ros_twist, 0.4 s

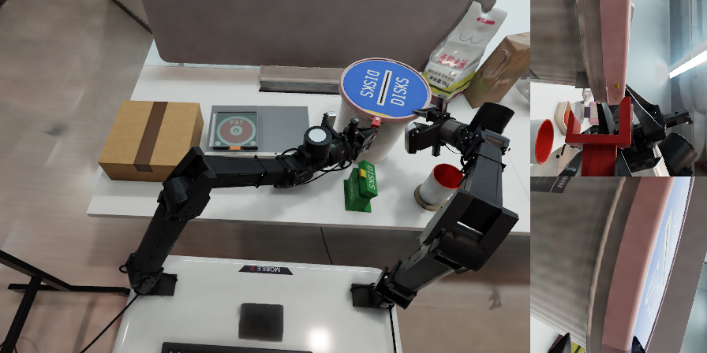R 412 -374 251, 77 48 -41, 34 24 91, 31. L 355 -253 250, 54 -84 0, 0 1 100, 20. Camera -186 -9 864, 54 3 -84, 6 -100 1

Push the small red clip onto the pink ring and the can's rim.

right_twist: {linear: {x: 0.000, y: 0.000, z: -0.001}, angular: {x: 0.00, y: 0.00, z: 0.00}}
right_gripper: {position: 0.030}
left_twist: {linear: {x: 0.017, y: -0.008, z: 0.005}, angular: {x: -0.02, y: 0.00, z: 0.07}}
left_gripper: {position: 0.000}
